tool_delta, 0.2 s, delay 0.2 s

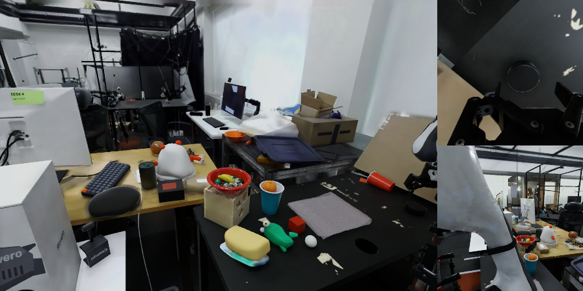R 860 513 758, 5 99 12, -94 0 34, 88. Camera 597, 0 35 94, 100 0 0

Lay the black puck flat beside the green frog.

R497501505500499500501
